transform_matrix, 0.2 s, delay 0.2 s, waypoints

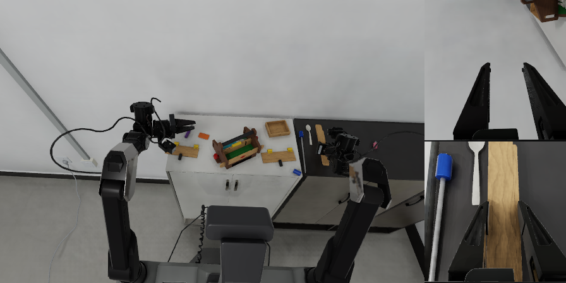R 517 -426 48, 82 -3 -57, -5 -100 -2, 30. L 463 143 224, 25 -96 -14, 8 16 -98, 32. Camera -84 50 927, 56 2 -83, 3 -100 0
right matrix: 0.564 -0.055 0.824 0.517 -0.047 -0.998 -0.034 -0.426 0.824 -0.019 -0.566 0.048; gripper: 0.030
left matrix: -0.966 0.078 0.247 0.463 -0.232 0.159 -0.960 0.143 -0.114 -0.984 -0.135 0.224; gripper: 0.032

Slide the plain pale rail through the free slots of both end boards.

right matrix: 0.545 0.093 0.833 0.506 0.029 -0.995 0.092 -0.376 0.838 -0.026 -0.545 0.072; gripper: 0.000
left matrix: -0.966 0.077 0.246 0.464 -0.232 0.158 -0.960 0.143 -0.113 -0.984 -0.135 0.225; gripper: 0.033
